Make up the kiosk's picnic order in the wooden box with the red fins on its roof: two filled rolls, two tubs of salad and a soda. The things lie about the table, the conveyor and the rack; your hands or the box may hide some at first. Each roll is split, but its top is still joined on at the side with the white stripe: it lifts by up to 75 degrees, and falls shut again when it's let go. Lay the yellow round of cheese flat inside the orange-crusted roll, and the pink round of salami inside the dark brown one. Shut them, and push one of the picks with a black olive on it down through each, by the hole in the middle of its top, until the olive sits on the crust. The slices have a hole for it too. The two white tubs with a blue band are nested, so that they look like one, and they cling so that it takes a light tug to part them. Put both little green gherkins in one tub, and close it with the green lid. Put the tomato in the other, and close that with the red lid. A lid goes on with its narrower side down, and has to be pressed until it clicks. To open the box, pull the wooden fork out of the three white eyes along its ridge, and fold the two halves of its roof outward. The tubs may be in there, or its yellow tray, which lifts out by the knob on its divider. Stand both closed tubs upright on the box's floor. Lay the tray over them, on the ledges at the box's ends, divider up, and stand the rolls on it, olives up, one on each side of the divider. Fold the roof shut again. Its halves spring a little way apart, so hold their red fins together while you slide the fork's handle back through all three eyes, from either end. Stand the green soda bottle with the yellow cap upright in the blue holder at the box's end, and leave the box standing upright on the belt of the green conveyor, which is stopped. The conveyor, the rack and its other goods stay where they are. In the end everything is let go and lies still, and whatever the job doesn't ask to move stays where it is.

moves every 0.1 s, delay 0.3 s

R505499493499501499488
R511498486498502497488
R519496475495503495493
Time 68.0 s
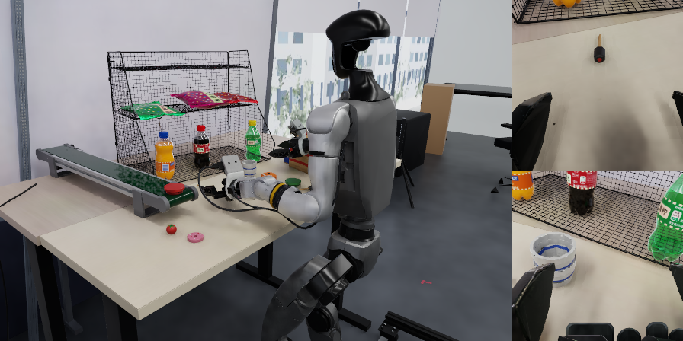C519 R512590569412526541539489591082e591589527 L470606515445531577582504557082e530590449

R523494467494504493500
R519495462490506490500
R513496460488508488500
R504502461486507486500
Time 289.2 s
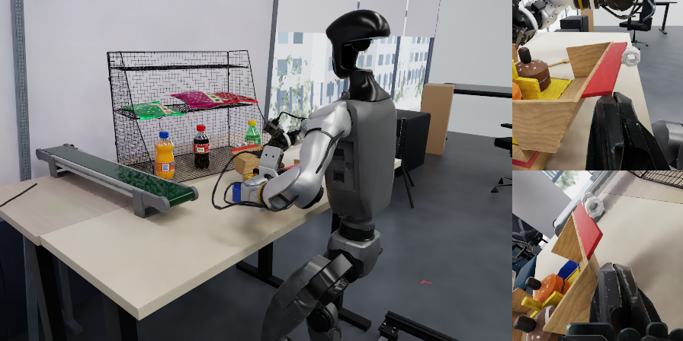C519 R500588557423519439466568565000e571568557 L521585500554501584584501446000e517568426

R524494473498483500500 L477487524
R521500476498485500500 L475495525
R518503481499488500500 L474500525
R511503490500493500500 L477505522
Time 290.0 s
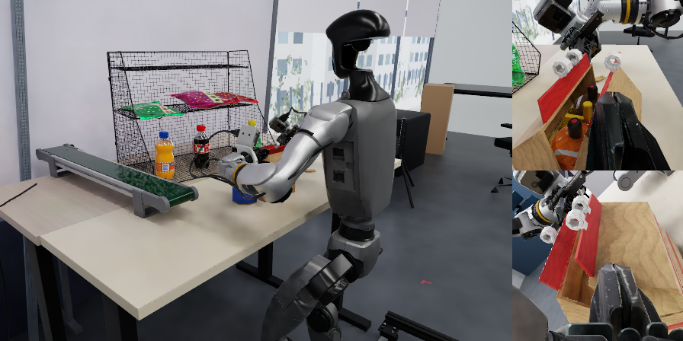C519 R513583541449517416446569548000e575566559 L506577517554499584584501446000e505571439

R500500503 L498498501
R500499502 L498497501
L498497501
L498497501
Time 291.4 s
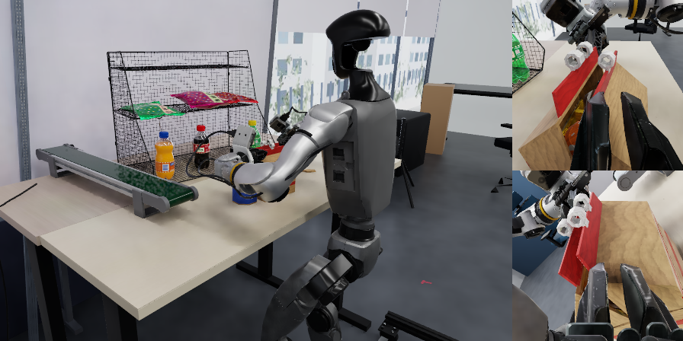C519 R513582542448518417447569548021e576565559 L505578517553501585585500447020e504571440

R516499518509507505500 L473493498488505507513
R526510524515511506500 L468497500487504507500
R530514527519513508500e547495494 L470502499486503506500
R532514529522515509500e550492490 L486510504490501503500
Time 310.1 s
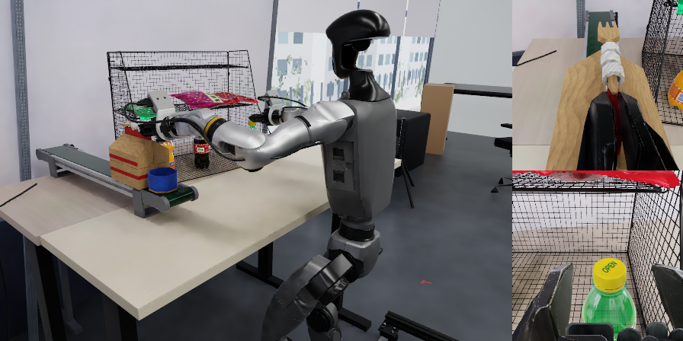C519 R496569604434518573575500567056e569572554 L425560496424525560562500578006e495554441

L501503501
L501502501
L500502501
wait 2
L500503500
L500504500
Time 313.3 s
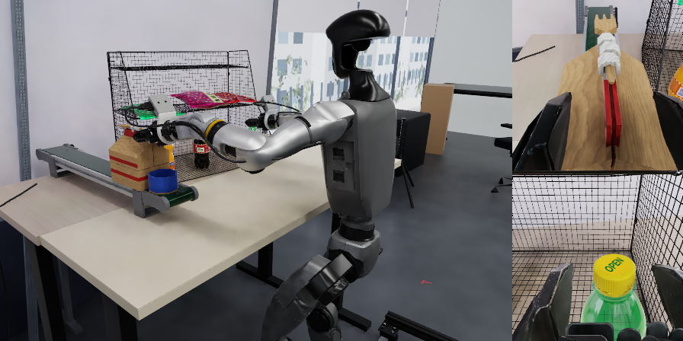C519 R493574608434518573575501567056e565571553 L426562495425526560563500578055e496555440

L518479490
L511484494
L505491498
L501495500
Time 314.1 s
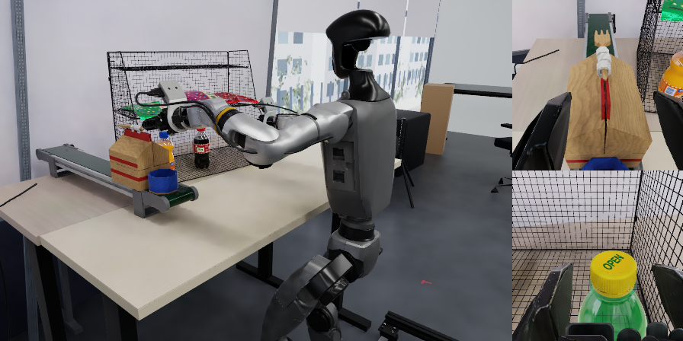C519 R492575609435518573575500567056e564571553 L433553490425526561563500578055e501549432

hold
hold
hold
hold
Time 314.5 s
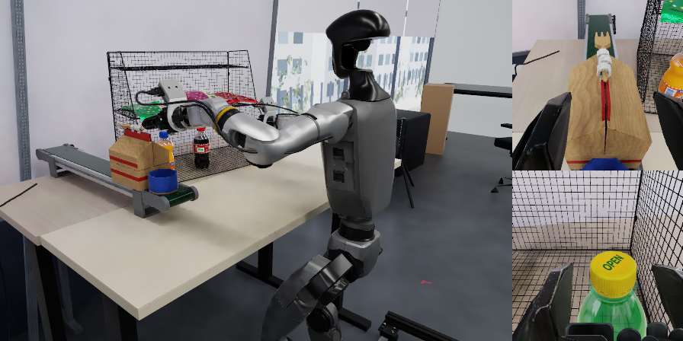C519 R492575609435518573575500566056e564571553 L433553489425525561563500578055e501549432

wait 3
R500500500500500500460 L508505504501504500526
R500500500500500500460 L515511508502508501526
R500500500500500500460 L529516518505516503514
R500500500500500500472 L537519523507521505500
R500500500500500500472 L545522527508526506500
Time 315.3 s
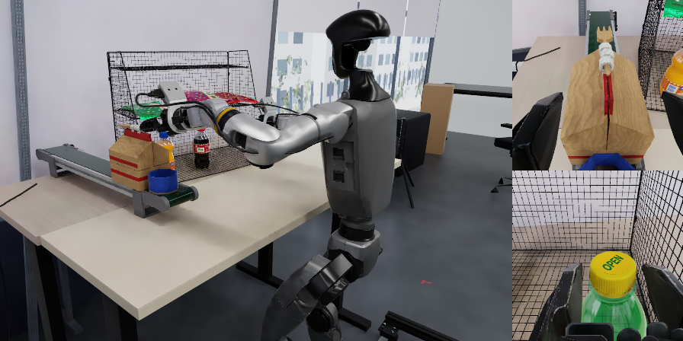C519 R492575609435518573575500567036e564571553 L434555489426527561563500577073e502550431

R500500500500500500472 L548521528510530508500
R502492495 L550526528510532507500
R505484490500499500490 L551530527509532506500
R501482477500493500490 L549531525508530506500
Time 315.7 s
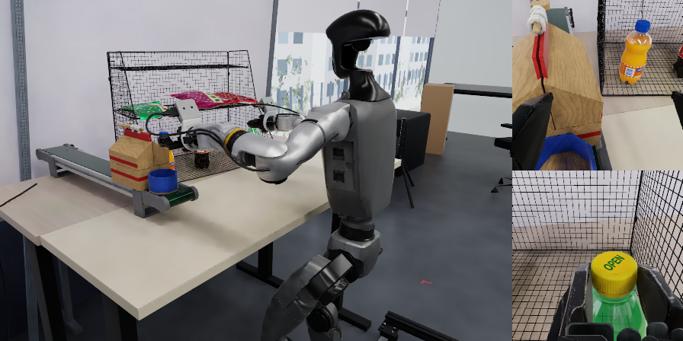C519 R492575609434518573575500567029e564571553 L447565496442520579580496559080e506557428

R496481466500487502490 L550533525507529506500
R488487453499480502490 L545529524506525505500
R484490445499475502490 L539526522504520504500
R482492441499472502490 L527518523502514502500
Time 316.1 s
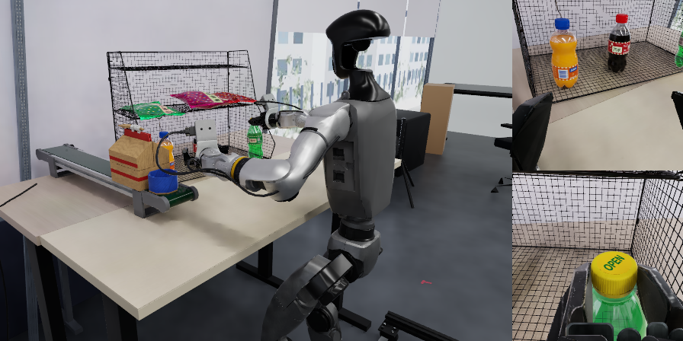C519 R493571602430519569570497571029e567572554 L465576506477505597597497523080e510569431

R483494442499471502490 L518510526501509501500
R484494444499471502490 L511505518501505500500
R485495445499471502490 L508504510
R486495446499471502490 L506503504
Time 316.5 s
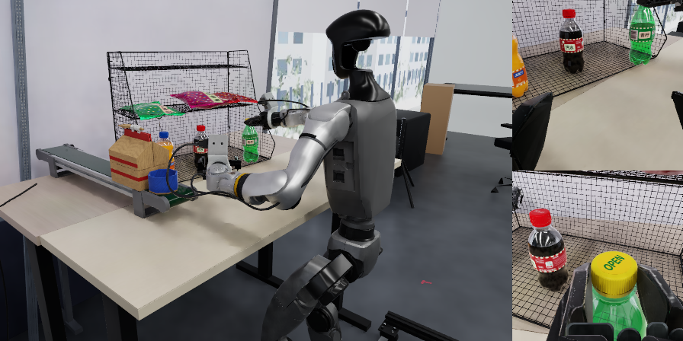C519 R488570586414519548549497587029e571573554 L473582513493501600600500507080e510574436

R487494447498471502490 L506500504
R486491447498471503490 L506499504
R486490447498471503490 L506499504
R485491446498471503490 L505499503
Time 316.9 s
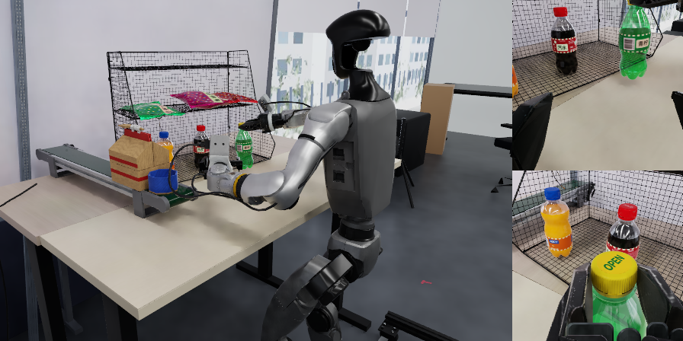C519 R483570567403521515515497599029e572572555 L474583516495501600600500505080e509576438

R486494445498472502490 L504499502
R486492446498474502490 L502499501
R487493449499476502490
R489493458499480502490
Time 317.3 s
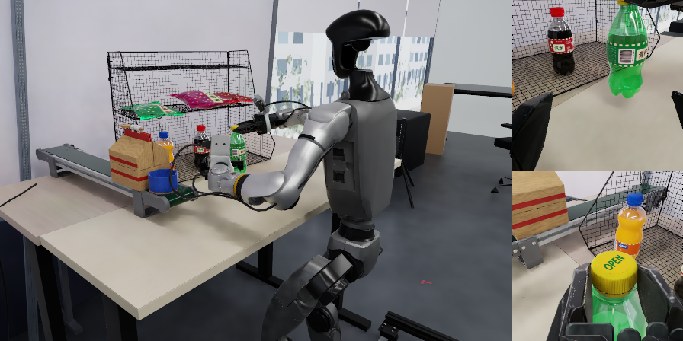C519 R478569544405520475475500597029e567570555 L475583516497500600600499503080e510576439

R491494466499484502490
R494494483498492502490
R497494493498497502490
R498493500498500502490
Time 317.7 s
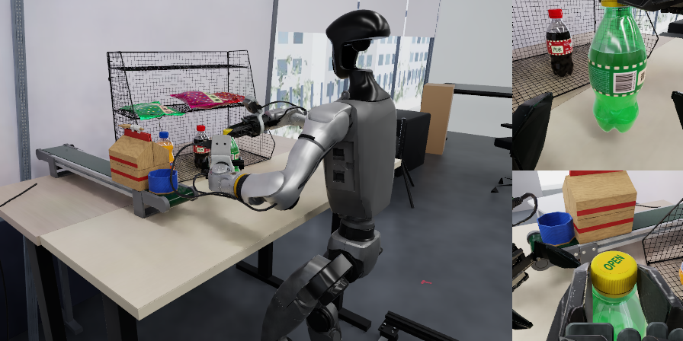C519 R474568529414520453452500588029e561568553 L476583516497500600600500503080e510576439

R498492500498500503490
R498492500498500503490
R498491500498500503490
R499492500
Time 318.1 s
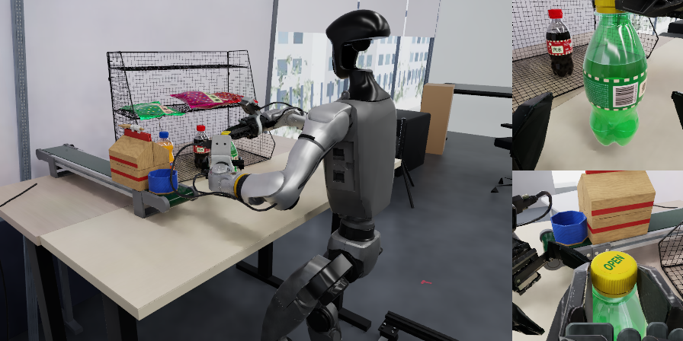C519 R474569526417521448447501585029e558567553 L476583516497500600600500503080e510576439

R499494501
R499496500
R500498500
hold
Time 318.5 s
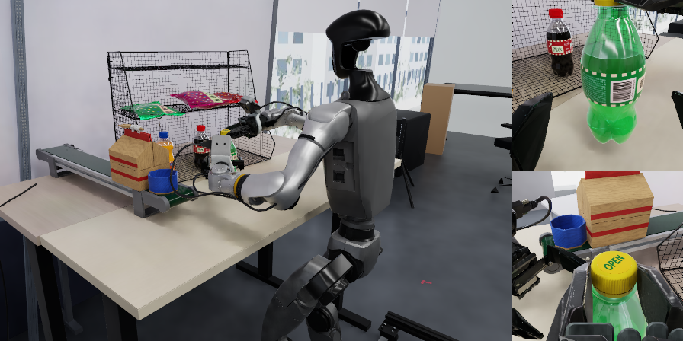C519 R473567526416519449448500585029e558567552 L475583516497500600600500503080e510576439

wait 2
L501500510
L501501520
L501502529
L500505531
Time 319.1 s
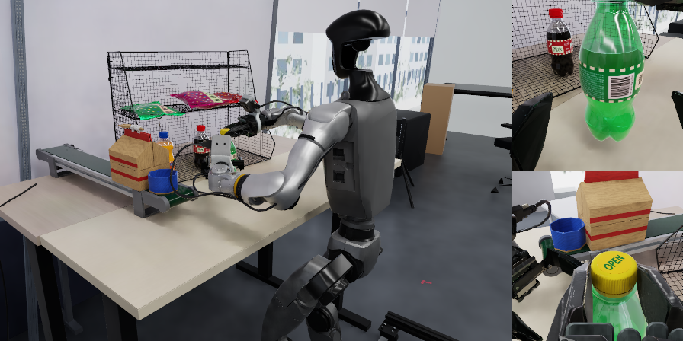C519 R473567526416518449448500585029e558567552 L475583517497500600600500503080e509576439

L500505526
L500505521
L500504511
L500503505
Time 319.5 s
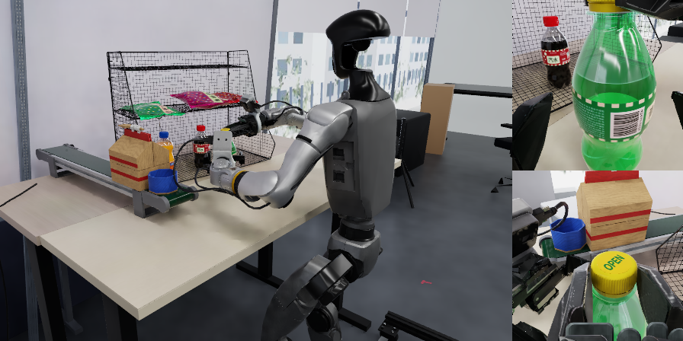C519 R473567526416518449448500585029e558567552 L476582527497498600600500503080e507578446

L501503501
hold
hold
L501501501500500500460
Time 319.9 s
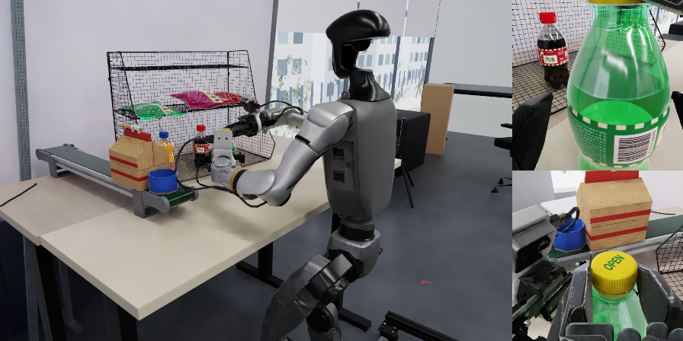C519 R473567526416518449448500585029e558567552 L475583531497500600600500503080e506578449

L501500501500500500460
L500500500500500500460
L499500500500500501460
L499500500500500501460
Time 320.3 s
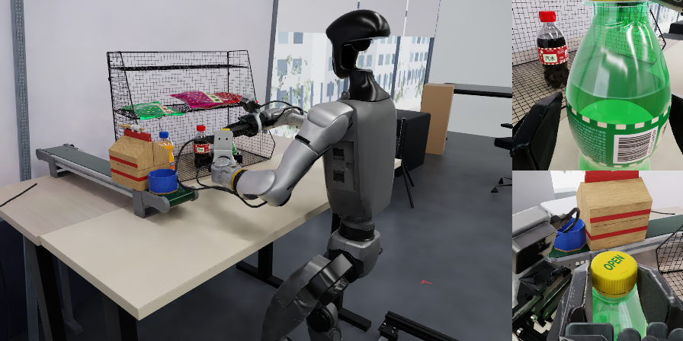C519 R473567526416518449448500585029e558567552 L476583531497500600600500503058e506579449

L499500500500500500460
hold
hold
hold
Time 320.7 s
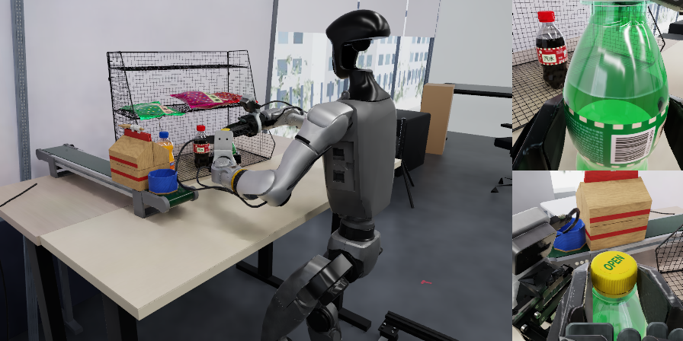C519 R473567526416518449448500585029e558567552 L476583531497500600600500503058e506579449

hold
R500500500500500500532
R500500499500500500532
R500501500500500500526
R500505500500500498507 L502494500
R500505500 L502495500
R500505500 L501495500
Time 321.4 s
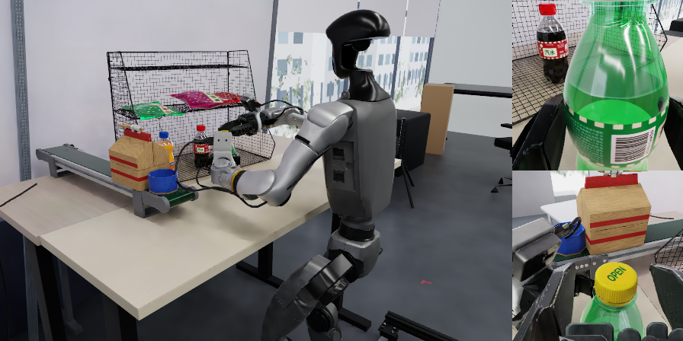C519 R473565526416516449448499585056e558567553 L475585531497502600600499503058e506579449

R500503500 L500497500
R508498505
R517493510
R529490519500502500500
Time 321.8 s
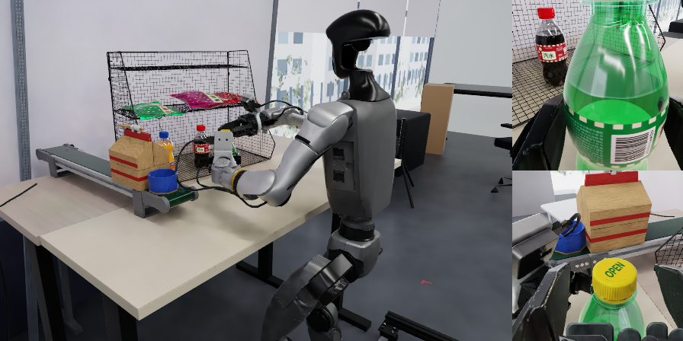C519 R473566526416517449448500585060e559567553 L476584531497501600600499503058e506579449

R536489526500504501500
R540496538499510502500 L499499491
R540501545499515504500 L499498482500499500490
R540503549499519506500 L494487475500496501490
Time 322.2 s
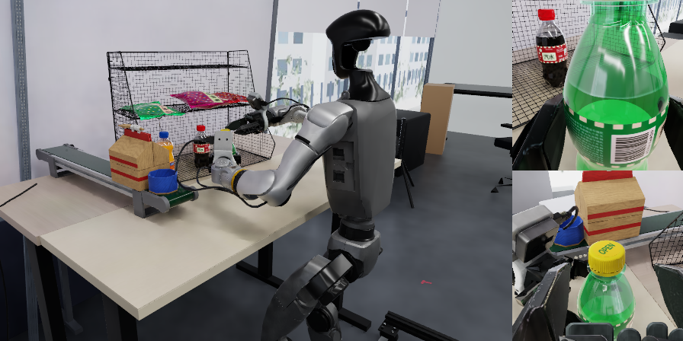C519 R480565532415519451450500586060e565567555 L476583531497500600600499503058e506578449

R540502552500522507500 L491477474501493500490
R540503554500523507500 L483465472501488500490
R539502555501523508500 L478460470501485499490
R536501553501521507500 L470461464501479499490
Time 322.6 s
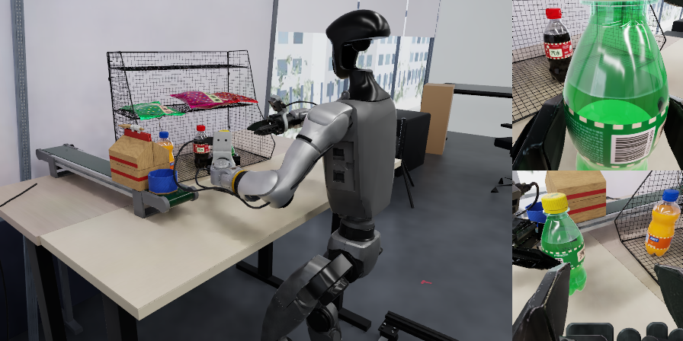C519 R497570550406518471470501595060e585569556 L474580523493501600600501507058e507576442

R533500550503519506500 L465465460502474499490
R527502542503515504500e516505488 L461475455502470499490
R523502534503512503500e510505490 L459478453502468501490
R514501520502507501500 L458481452501469501490
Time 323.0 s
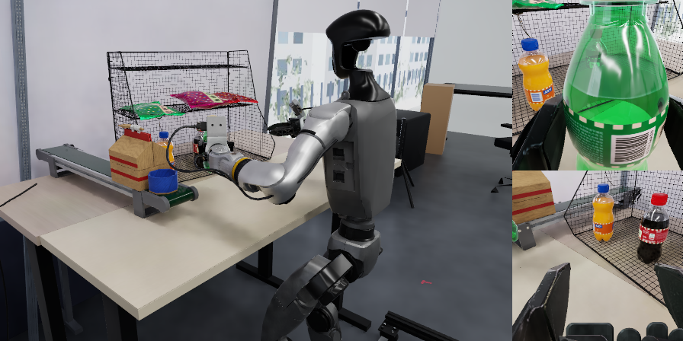C519 R508573566401512492492502600060e598570552 L466570512474501597597500526058e509570433

R508501511502504499500 L459479452500470502490
R504501504 L464480458500475501490e504496495
R503502503 L469481464499480501490e501497498
R503502502 L472488474499485501490
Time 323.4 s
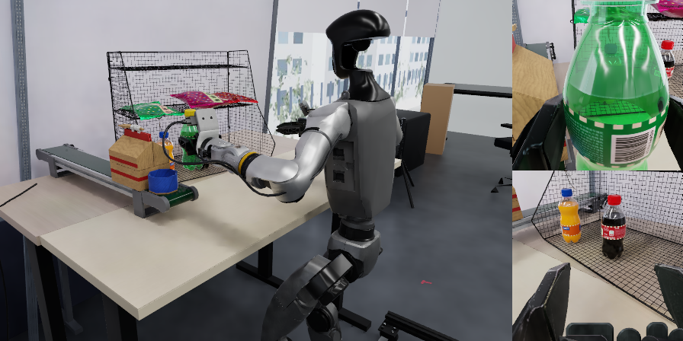C519 R514573576400509505505501600060e601571549 L453563496441500581581498559058e513566427

R503502502 L471495481499487500490
R502502501 L474505492499491500490
L478515501498495500490
L486515502497497500490
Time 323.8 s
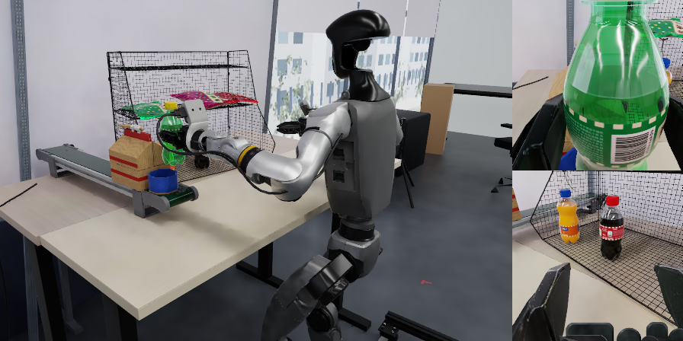C519 R515573576401509505505501600060e601571549 L443557486425498566566498575058e513565426

L492510498497498500490
L496504496497499501490
L497501496
L497500496
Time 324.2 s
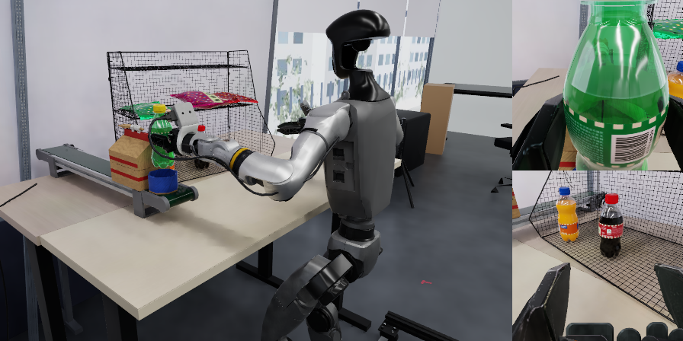C519 R515573576401509505506500600060e602571549 L437560487422499562562497578058e510567430

L497500496
L498500497
L498500498
hold
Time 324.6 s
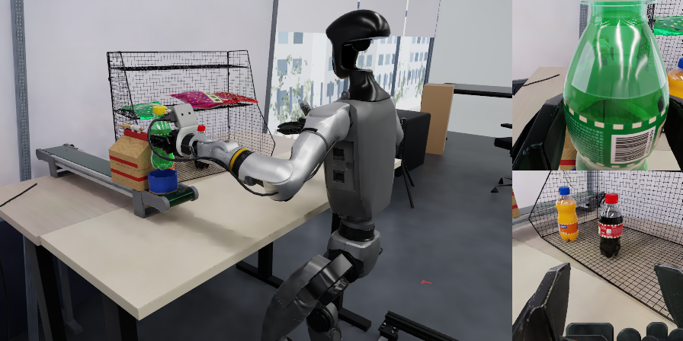C519 R515573576401510506506500600060e602571549 L437560486422499562562498578058e510566430

hold
hold
hold
L500505500
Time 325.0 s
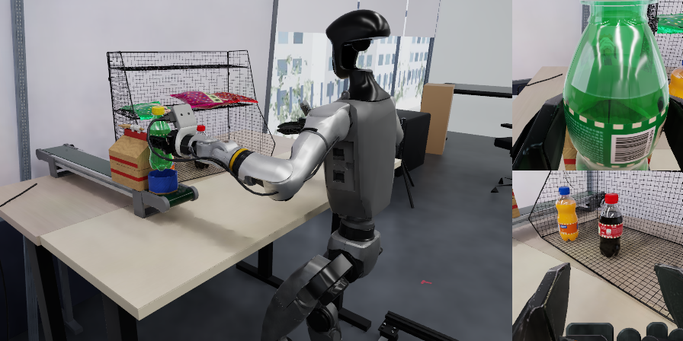C519 R515573576401510506506500600060e602571549 L437560486421500562562499579058e510566430

L500511500
L500516500
L501521500
L500520500
L500520501
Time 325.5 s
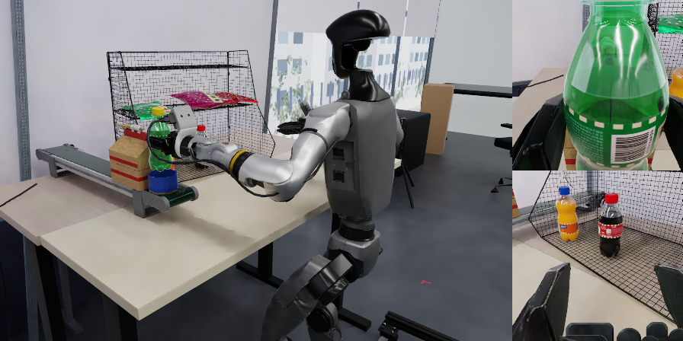C519 R515573576401510506506500600060e602571549 L436562486421499562562500579058e510567430

L500520501
L501518502
L501516501
L500519501
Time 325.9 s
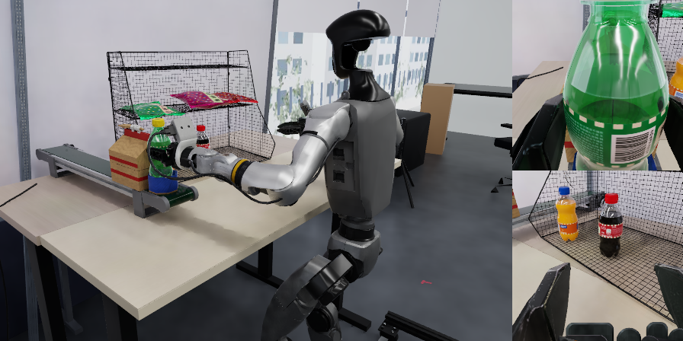C519 R515573576401510506506500600060e602571549 L436568485421499562562500579058e511570431

L500517501499499496490
L501506502
L502503503
L502502503
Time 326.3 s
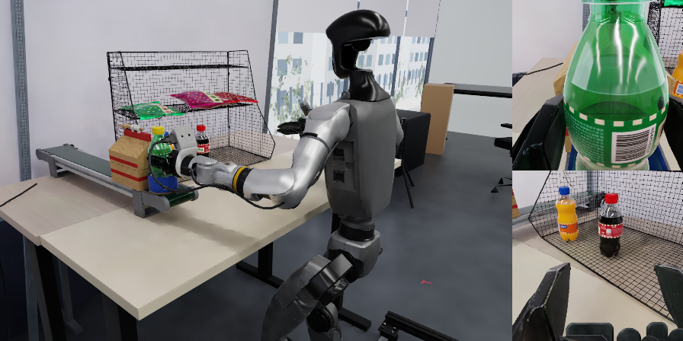C519 R515573576401510506506500600060e602571549 L436573485421499561561500579058e512572432

L502502503
L502502503
L502502503
L501502502
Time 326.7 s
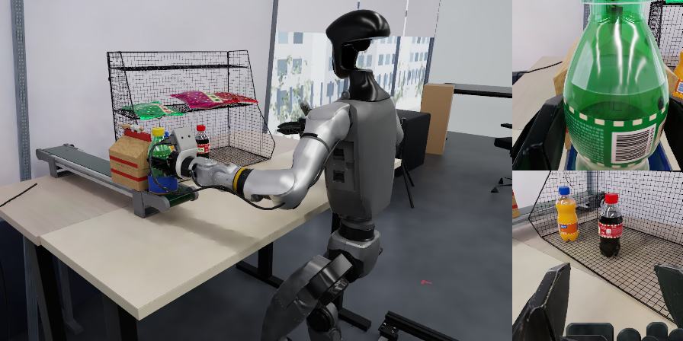C519 R515573576401510506506500600060e602571549 L436573485421499561561500579058e512573433

L501502501
L500502500
hold
hold
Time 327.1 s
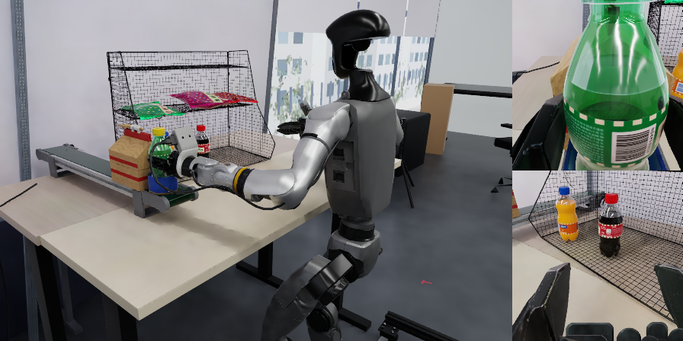C519 R515573576401510506506500600060e602571549 L436573486421499561561499579058e512573433

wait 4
L500501500500500500525
L500501500500500500525
L500501500500500500520
hold
hold
hold
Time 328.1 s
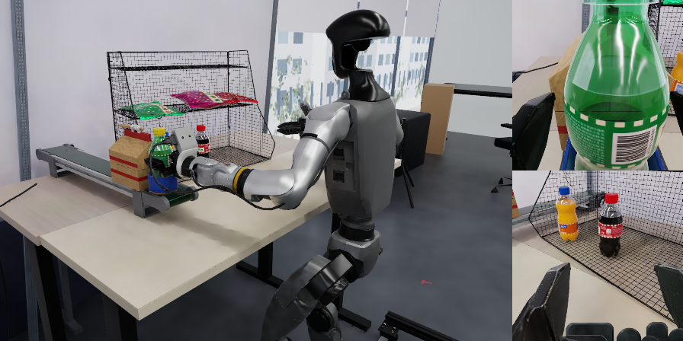C519 R515573576401510506506500600060e602571549 L436573486421499561561499579079e512573433

hold
L507500494
L514499488
L523495482
L526491480
L528487479
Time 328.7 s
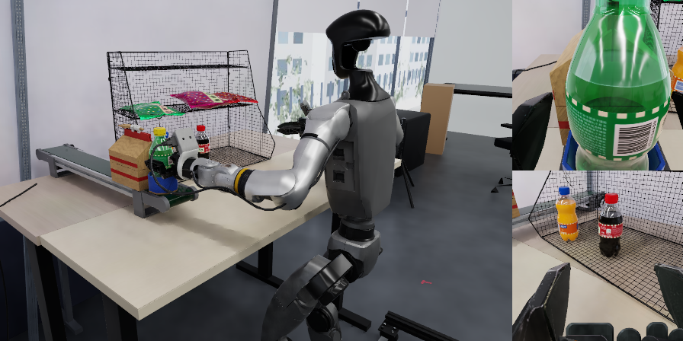C519 R515573576401510506506500600060e602571549 L438575485421500561561499579080e514573431

L528488479
L525489481
L522490484
L513491491
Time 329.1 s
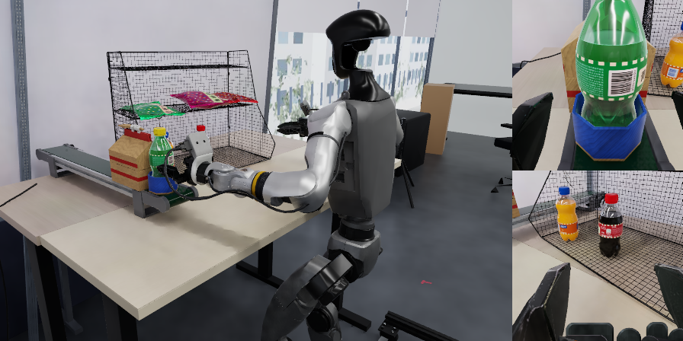C519 R515573576401510506506500600060e602571549 L447575477421501561561499579080e523570424

L506493496
L501496499
hold
hold
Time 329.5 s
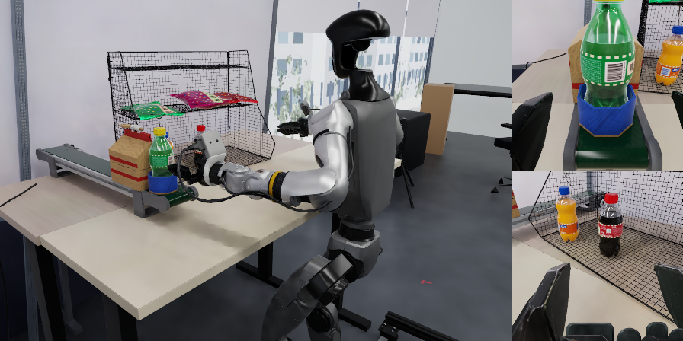C519 R515573576401510506506500600060e602571549 L454572472421499561561499579080e530568420

hold
hold
hold
hold
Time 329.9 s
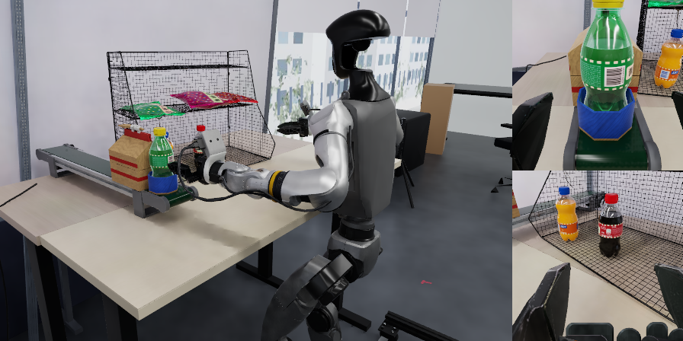C519 R515573576401510506506500600060e602571549 L454571472421498561561499579080e530568420

hold
hold
hold
hold
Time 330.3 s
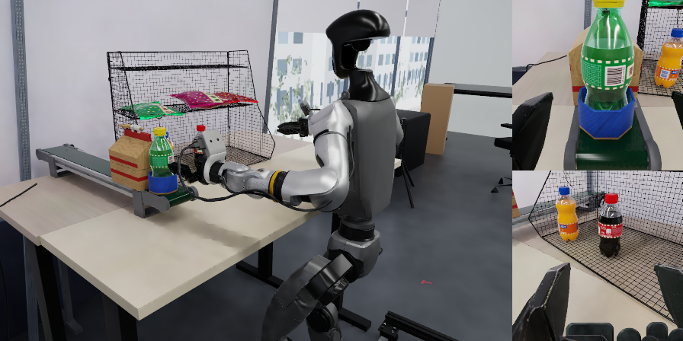C519 R515573576401510506506500600060e602571549 L454571472421499561561499579080e530568420

hold
hold
hold
hold
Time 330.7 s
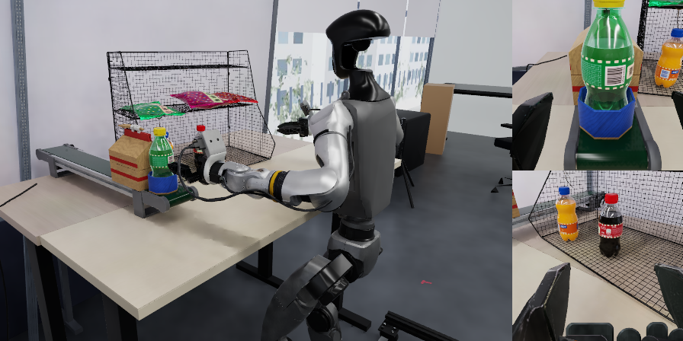C519 R515573576401510506506500600060e602571549 L454571472421499561561499579080e530568420

hold
hold
hold
hold
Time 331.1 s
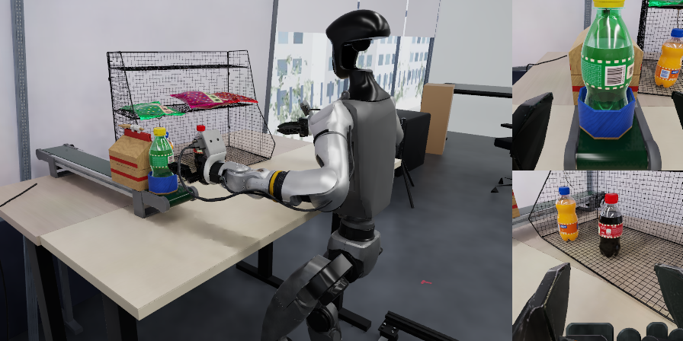C519 R515573576401510506506500600060e602571549 L454571472421499561561499579080e530568420

done
